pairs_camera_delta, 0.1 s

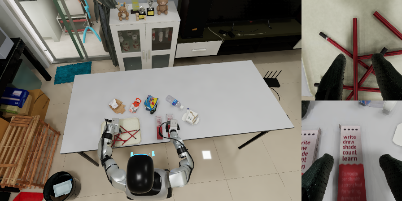R 163 182 1228, 3 -41 91, 100 2 -2, 62. L -263 233 1199, -18 28 94, 98 8 17, 34. Camera 1185, 0 -54 -84

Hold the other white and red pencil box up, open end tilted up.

R: position x=+2 y=+0 z=+0 rotation rx=-0.1 ry=+0.1 rz=+0.2 grip=-1 | L: position x=+0 y=+0 z=+0 rotation rx=-0.1 ry=+0.1 rz=+0.0 grip=+1
